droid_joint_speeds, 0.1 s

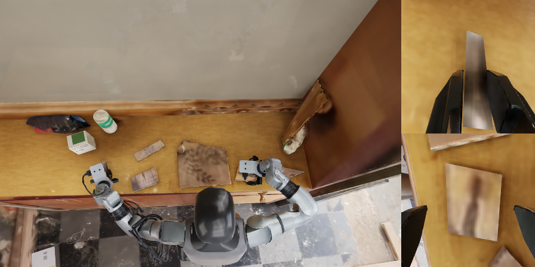R joints -55 -80 34 -28 26 49 72, 235 -158 867, 2 34 -94, 100 -10 -1, 82. L joints -15 56 50 5 -7 71 -42, 236 463 852, 68 25 -68, 34 -94 -1, 20. Camera 21 58 1888, 36 -1 -93, 1 -100 1

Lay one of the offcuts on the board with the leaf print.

[0.00, 0.00, 0.00, 0.00, 0.00, 0.00, 0.00, 0.00, -0.02, 0.01, -0.01, 0.03, 0.00, 0.00, 0.00, 0.88]
